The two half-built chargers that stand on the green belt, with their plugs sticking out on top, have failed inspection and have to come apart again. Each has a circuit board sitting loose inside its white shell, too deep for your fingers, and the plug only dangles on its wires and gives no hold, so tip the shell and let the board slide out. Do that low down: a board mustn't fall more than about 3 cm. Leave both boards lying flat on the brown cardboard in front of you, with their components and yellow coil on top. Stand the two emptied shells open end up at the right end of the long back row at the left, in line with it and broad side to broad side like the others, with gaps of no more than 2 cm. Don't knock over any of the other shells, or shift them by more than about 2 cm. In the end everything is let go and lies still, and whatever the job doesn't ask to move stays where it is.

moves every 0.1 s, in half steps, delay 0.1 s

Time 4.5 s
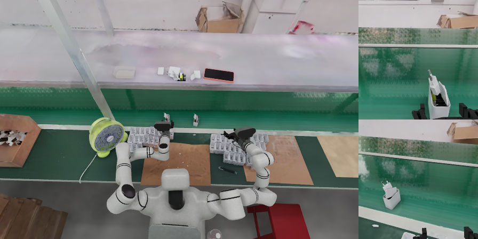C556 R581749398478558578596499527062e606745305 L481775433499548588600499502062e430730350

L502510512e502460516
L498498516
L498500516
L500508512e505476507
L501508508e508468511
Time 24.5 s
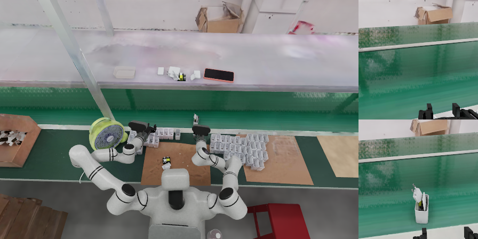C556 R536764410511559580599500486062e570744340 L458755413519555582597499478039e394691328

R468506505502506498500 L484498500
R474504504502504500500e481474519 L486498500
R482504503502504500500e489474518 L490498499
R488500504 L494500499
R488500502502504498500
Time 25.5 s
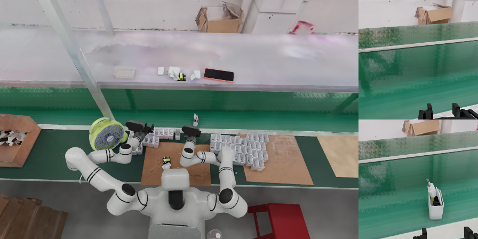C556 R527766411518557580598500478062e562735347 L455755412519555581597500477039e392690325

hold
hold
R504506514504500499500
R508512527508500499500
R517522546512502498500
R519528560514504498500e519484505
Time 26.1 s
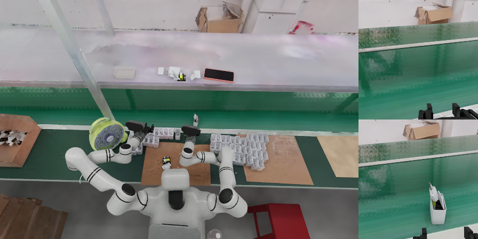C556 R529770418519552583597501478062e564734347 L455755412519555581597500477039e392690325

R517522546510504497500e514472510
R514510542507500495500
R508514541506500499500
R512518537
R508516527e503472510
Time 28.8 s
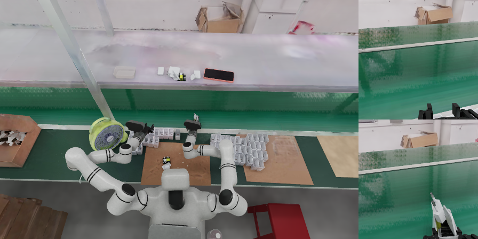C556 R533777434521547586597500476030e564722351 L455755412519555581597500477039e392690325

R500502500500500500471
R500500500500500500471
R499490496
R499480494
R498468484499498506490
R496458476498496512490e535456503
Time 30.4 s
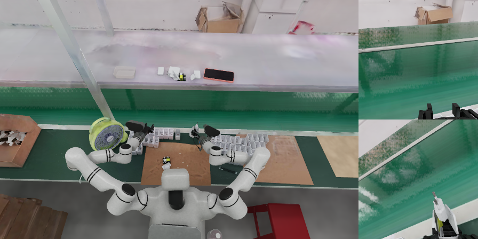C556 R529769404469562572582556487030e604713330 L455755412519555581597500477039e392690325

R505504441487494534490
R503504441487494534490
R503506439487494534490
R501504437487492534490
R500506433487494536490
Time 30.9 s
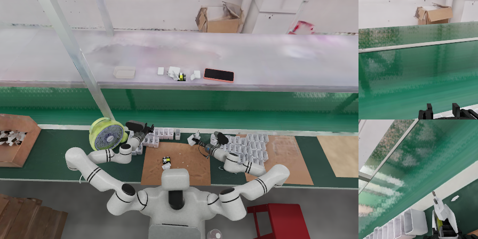C556 R527769387445556562561578484030e617712310 L455755412519555581597500477039e392690325

R502508433487496536490e523482422
R502510429485496535490
R500506431487496534490
R502502461495498521490
R501500464495498519490
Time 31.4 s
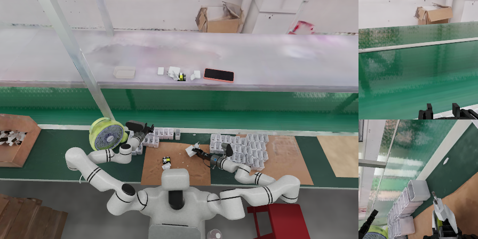C556 R526772373430546554540589478030e620706298 L455755412519555581597500477039e392690325

R495500452494496525490
R498500458495498521490
R497498466496498517490
R495500468494498517490e499498504
R496500472496496513490e499500506
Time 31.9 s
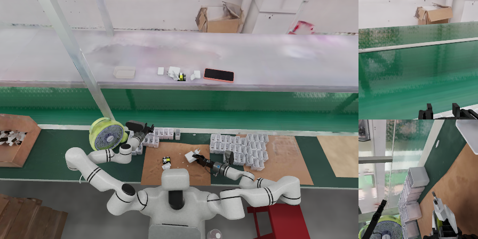C556 R525773362421535551524593472030e621705297 L455755412519555581597500477039e392690325

R493494481499496510490
R495496482499498508490
R498500486497500509490
R498500488499498506490
R496500486499498506490
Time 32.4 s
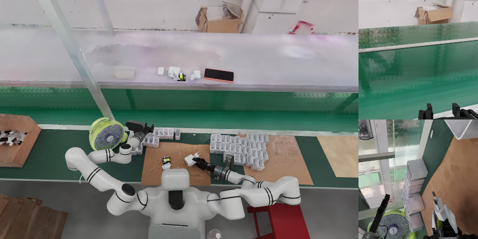C556 R524772358418530549517594471030e621706297 L455755412519555581597500477039e392690325

R496498486499498506490
R496498486499498506490
R499498492
Re501506492
Re501506492
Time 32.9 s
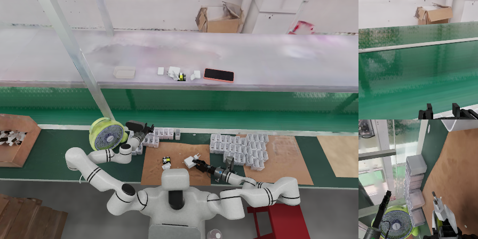C556 R524772356416527548514594470030e621707296 L455755412519555581597500477039e392690325

hold
hold
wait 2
R500502502494502503490
R500504502489504508490
R498506500479506511490
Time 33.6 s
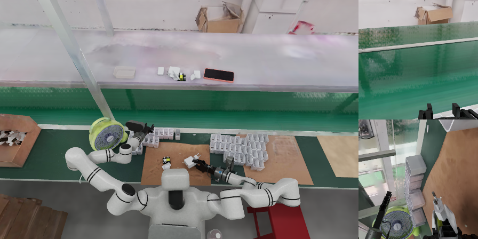C556 R524773356417528548510593464030e621708296 L455755412519555581597500477039e392690325

R498504500474508516490
R498504500474508516490e500508498
R500506500474510516490e501510496
R500508498474510516490
R500508500472510516490
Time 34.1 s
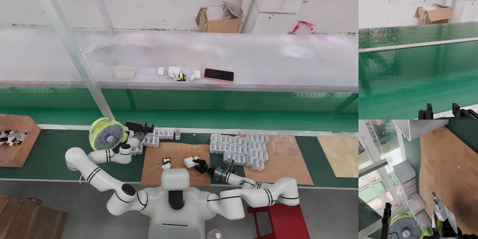C556 R524775356417528548495583444030e621709297 L455755412519555581597500477039e392690325

R498502500480506513490
R498502500485504510490
R498500500493502505490e501508490
Re502508486
hold
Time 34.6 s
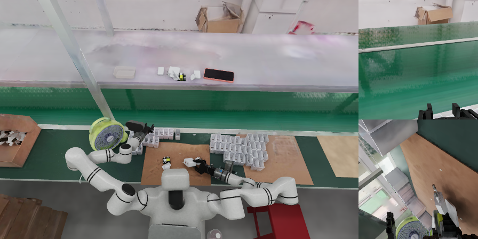C556 R524775356416527548488575435030e620710297 L455755412519555581597500477039e392690325

hold
hold
hold
R496500499
R491500497
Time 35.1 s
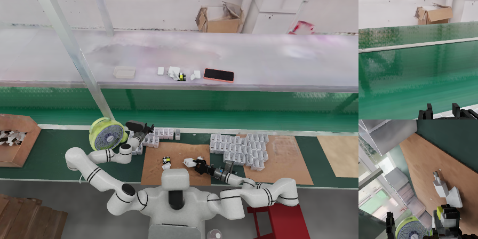C556 R524775356416527548487575435030e621711296 L455755412519555581597500477039e392690325

R483500494
R476500491
R474500490
R474500490502500500490
R476502489508498497490
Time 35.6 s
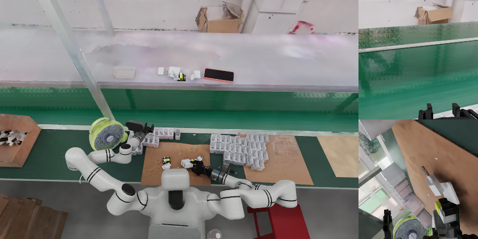C556 R518775354416527548488576436030e620714294 L455755412519555581597500477039e392690325

R478504489511496494490
R485504492508498497490
R487500494506498497490e497520482
R487500494506498497490
R487500492506498497490
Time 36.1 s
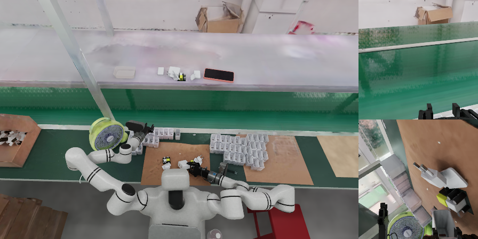C556 R514776352416527548493581442030e620719291 L455755412519555581597500477039e392690325

R489502494
R489498496
R490498498
R494498499
hold
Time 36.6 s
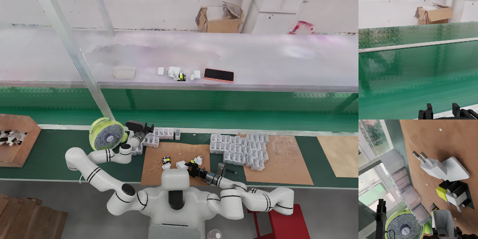C556 R512775351416527547494582443030e619722289 L455755412519555581597500477039e392690325

hold
hold
R498494500502500500490
R496486501
R502470512507496493490
R507460523512494486490
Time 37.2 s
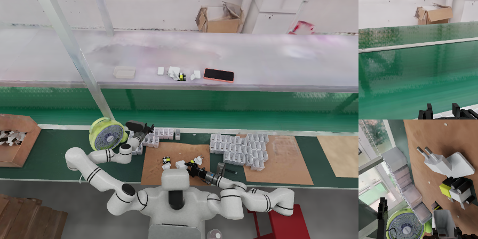C556 R511772352416527548495583444030e620719290 L455755412519555581597500477039e392690325

R516454538519490479490
R523458545522486474490
R524466553526486470490
R523472557526490468490
R521486558524494468490
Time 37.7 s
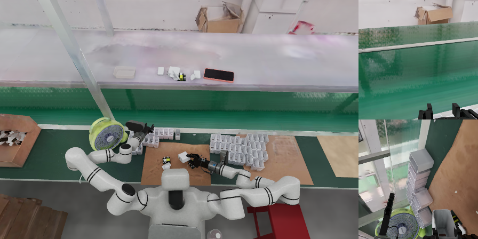C556 R516763363419536546518590462030e620705299 L455755412519555581597500477039e392690325

R517494558524494468490
R513504559523496466490
R509506559523498466490
R504510556519500467490
R500512557519500467490
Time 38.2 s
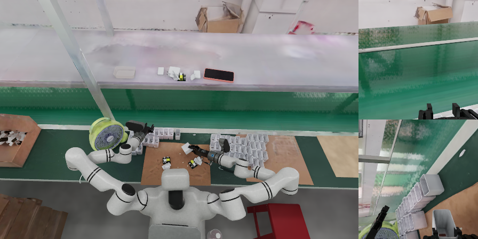C556 R520764378431550553546586479030e617700308 L455755412519555581597500477039e392690325

R498510553519498467490
R495510551519500467490
R495508551519500465490
R493506548517500467490
R490504544519500467490e461526566
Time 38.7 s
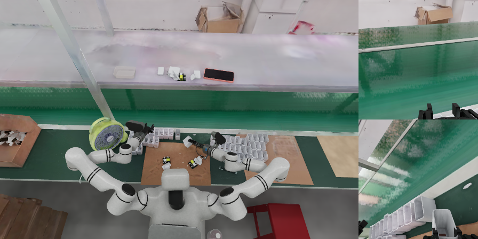C556 R521768393451560563572568492030e610704324 L455755412519555581597500477039e392690325

R492504542519502467490e453532566
R485502533517500467490
R484500529519500467490
R484498527521500466490
R481502521520502469490
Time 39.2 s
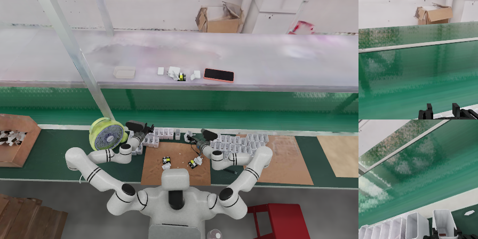C556 R520769401471560574590544499030e595709340 L455755412519555581597500477039e392690325

R478502515519502467490
R477504509517502467490
R475506506517502467490e399528543
R476508504514502472490e403526531
R478508499509502480490
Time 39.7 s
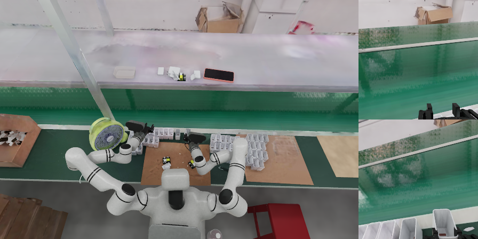C556 R517771403490555583598518500030e574714350 L455755412519555581597500477039e392690325

R484504500508502483490
R486506500509504480490
R486508500509504478490
R484506498506502483490
R488504500504502487490
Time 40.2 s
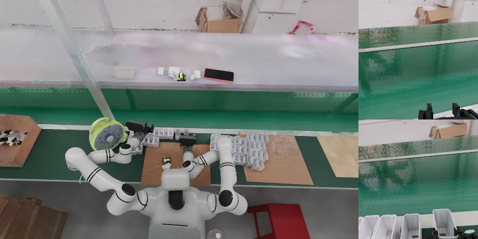C556 R514773404501550586600502497030e560716353 L455755412519555581597500477039e392690325

R494502501503500491490e474492502
Re488490502
R498496502
R500496502
hold
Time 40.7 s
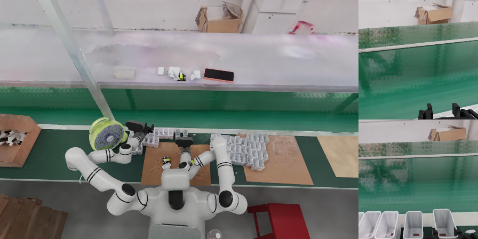C556 R514773404502550587600500498030e556716353 L455755412519555581597500477039e392690325

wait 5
R498506502502500500490
R494512503504502499490
R494512501
R496510501
R497510507502500502490
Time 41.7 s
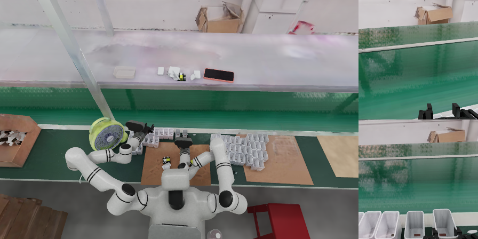C556 R513774404503548588600499497030e555718352 L455755412519555581597500477039e392690325

R495514507
R499512504
R499508504
R500506502
R500504500
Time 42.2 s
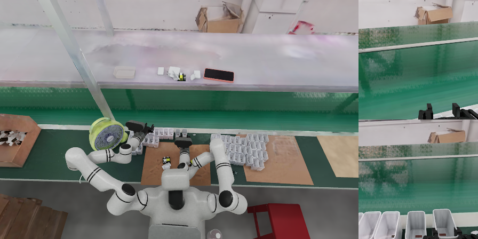C556 R512776406503547588600500497030e554718352 L455755412519555581597500477039e392690325

R500504500
hold
Re494494501
Re494494501
hold
hold
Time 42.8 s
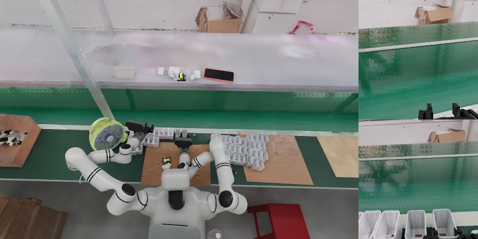C556 R512777406503547588600500497030e554718352 L455755412519555581597500477039e392690325

hold
R500500500502500500514
R500500500502500500509
R500500498500500500508
hold
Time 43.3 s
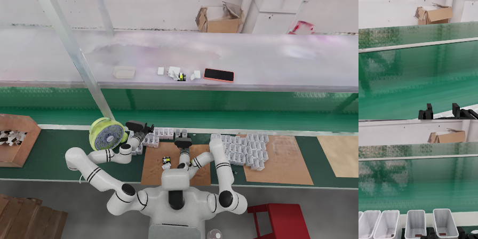C556 R512777405503547588600500497039e554718352 L455755412519555581597500477039e392690325

hold
hold
R500492500
R500484500
R502466500
R502454498
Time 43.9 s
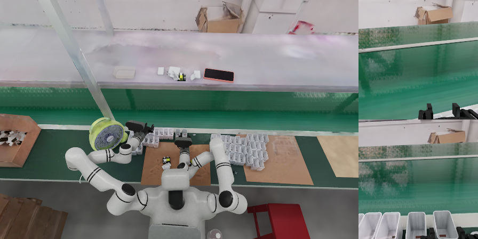C556 R512772405503547588600500497039e557714353 L455755412519555581597500477039e392690325

R515446506500496498500
R528446510498490498500
R550452521496488501500
R562462525494484501500
R562472523496488501500
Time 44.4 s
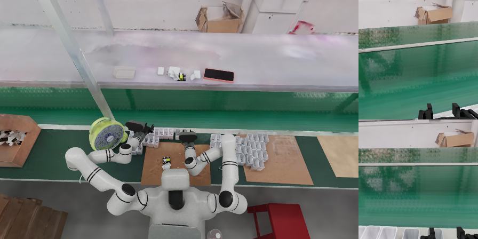C556 R520761408493550586600500509039e571704350 L455755412519555581597500477039e392690325

R556476520496490501500
R543482516496490499500
R543484516498494500500e569478461
R532488511498494500500e556486465
R527492508496494501500
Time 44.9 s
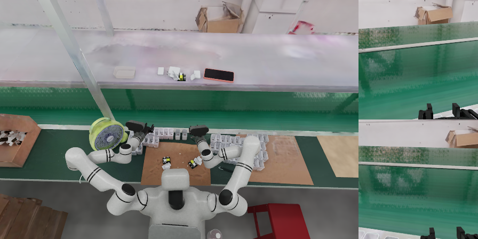C556 R529757412485553584598499517039e589696343 L455755412519555581597500477039e392690325

R521494505
R519494505498498500500
R515496504
R517494506500498500500
R515496506498496500500
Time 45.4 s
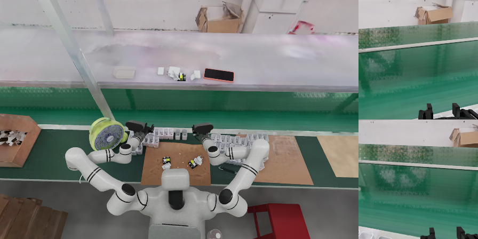C556 R532756413483554583598500520039e595693339 L455755412519555581597500477039e392690325

R513496506
R511496504
R504500499
hold
hold
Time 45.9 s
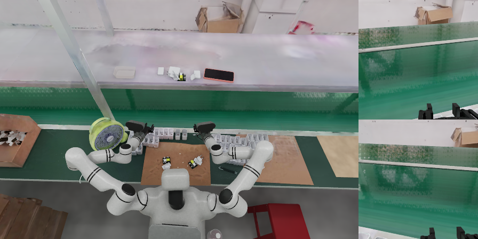C556 R534755413482554582598500521039e597691336 L455755412519555581597500477039e392690325

hold
hold
hold
hold
hold
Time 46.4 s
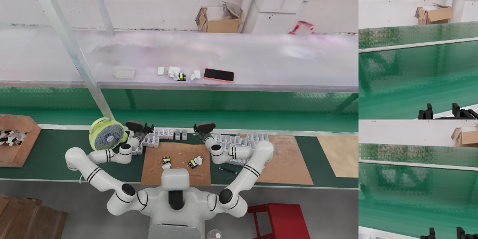C556 R534755413482554582598500521039e597691336 L455755412519555581597500477039e392690325

hold
hold
hold
hold
hold
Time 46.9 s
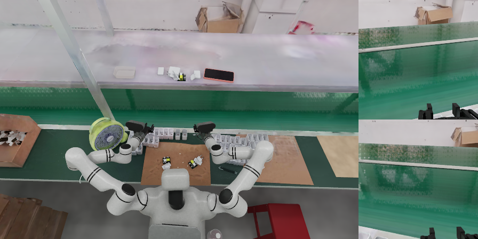C556 R534755413482554582598500521039e597691336 L455755412519555581597500477039e392690325

done
